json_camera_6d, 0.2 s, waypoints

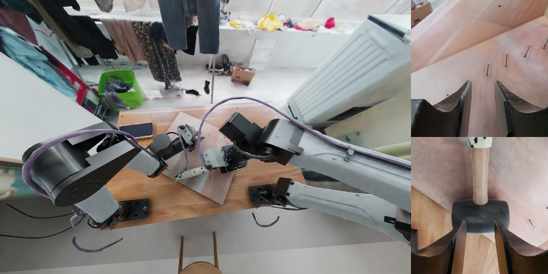R 90 96 465, -40 45 80, -30 -89 35, 32. L -21 -8 556, 81 -47 35, 57 79 -25, 26. Camera 565, 5 -39 -92
{"right": {"position": [0.090, 0.096, 0.465], "rotation": [-0.865, 0.094, -0.492, -0.295, -0.889, 0.350], "gripper": 0.032}, "left": {"position": [-0.021, -0.008, 0.556], "rotation": [0.157, -0.396, -0.905, 0.567, 0.786, -0.246], "gripper": 0.026}}

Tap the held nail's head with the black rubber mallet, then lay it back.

{"right": {"position": [0.090, 0.096, 0.465], "rotation": [-0.866, 0.094, -0.491, -0.295, -0.889, 0.351], "gripper": 0.032}, "left": {"position": [-0.029, -0.004, 0.541], "rotation": [0.139, -0.370, -0.919, 0.553, 0.798, -0.238], "gripper": 0.026}}
